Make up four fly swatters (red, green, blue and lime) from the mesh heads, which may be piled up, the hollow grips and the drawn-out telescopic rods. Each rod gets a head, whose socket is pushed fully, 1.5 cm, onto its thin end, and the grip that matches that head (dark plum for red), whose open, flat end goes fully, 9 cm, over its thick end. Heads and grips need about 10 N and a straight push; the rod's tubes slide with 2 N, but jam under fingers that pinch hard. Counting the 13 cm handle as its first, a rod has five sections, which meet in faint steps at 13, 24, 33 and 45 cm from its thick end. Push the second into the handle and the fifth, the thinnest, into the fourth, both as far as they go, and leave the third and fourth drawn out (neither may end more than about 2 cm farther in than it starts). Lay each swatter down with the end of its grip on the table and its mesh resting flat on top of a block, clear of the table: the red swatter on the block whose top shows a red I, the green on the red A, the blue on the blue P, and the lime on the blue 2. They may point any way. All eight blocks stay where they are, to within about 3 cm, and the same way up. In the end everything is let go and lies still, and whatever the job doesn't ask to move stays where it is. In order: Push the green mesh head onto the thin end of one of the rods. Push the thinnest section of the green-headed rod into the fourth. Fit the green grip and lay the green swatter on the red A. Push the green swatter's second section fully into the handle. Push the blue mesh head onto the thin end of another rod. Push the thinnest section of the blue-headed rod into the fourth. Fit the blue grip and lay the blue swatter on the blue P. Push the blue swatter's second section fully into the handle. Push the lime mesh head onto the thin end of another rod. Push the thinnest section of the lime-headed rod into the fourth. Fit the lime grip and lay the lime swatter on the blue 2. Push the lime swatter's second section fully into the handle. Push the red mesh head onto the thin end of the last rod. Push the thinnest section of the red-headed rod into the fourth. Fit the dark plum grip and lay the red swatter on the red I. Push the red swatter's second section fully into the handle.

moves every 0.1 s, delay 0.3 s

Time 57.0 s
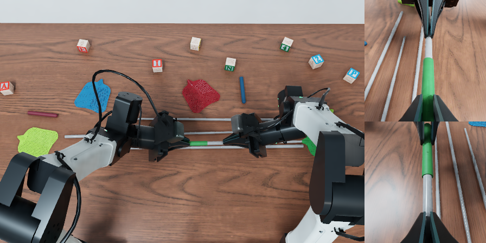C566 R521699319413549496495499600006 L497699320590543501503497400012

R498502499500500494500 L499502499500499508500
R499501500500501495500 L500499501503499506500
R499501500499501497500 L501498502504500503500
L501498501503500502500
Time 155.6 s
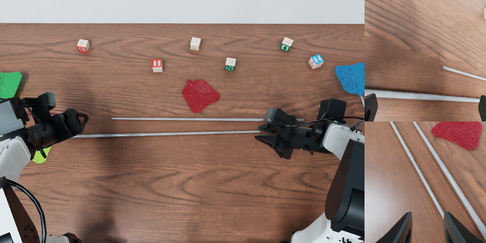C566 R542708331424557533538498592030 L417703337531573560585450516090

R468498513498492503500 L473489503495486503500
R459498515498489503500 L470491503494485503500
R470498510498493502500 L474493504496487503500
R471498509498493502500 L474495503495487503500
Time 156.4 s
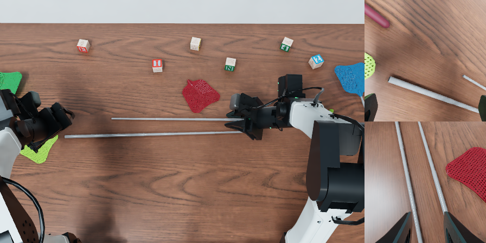C566 R522708342418555517518497598030 L408702335518583553581457541090

R468499510497491502500 L473495500494486503500
R459499513498488502500 L470494501493484503500
R469499507499491502500 L474494502495487504500
R484499502500495503500 L470494501494485504500
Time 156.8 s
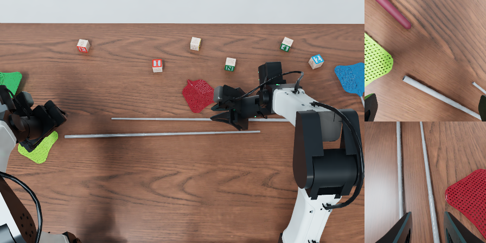C566 R512708346417556507508499600030 L404703334512588547576461552090

R496498498499498502500 L466495499490482504500
R498498498 L460496498488478504500
R498499498 L458496498487476505500
R498500498 L458496497487476505500
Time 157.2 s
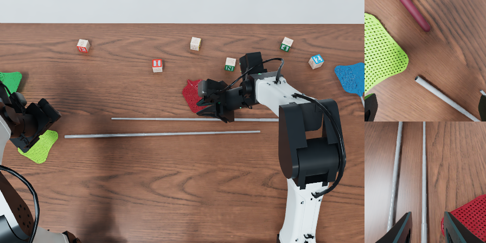C566 R504708349417556501501499600030 L399703334507592538569468565090

R499500498 L457496497487476506500
R499499498 L457497496487476506500
L459497496488477506500
L467497497492481506500
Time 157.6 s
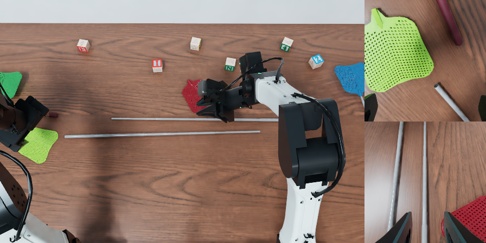C566 R504708349416555500500500600030 L390703332500598522555482582090

L474501498496486506500
L480503499498490505500
L482505498498492504500
L483505498498493504500
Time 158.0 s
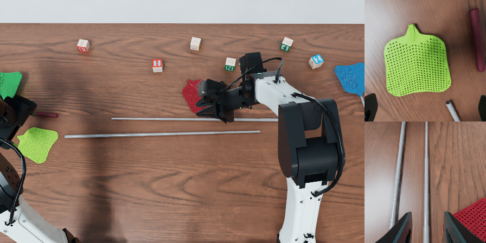C566 R504708348416554500500500600030 L383704332495599510541493591090

L483503499499494504500
L483503500499494504500
L483503501500494504500
L483502501500495504500
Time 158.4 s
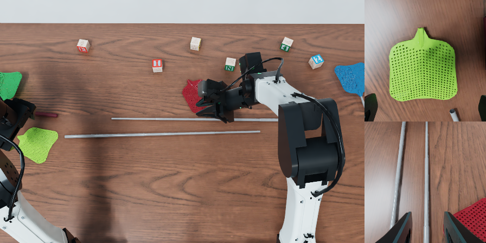C566 R504708348416554500500500600030 L382708331495600506537496593090

L484499501501495504500
L485497501501496504500
L486496502501496505500
L486496502501497504500
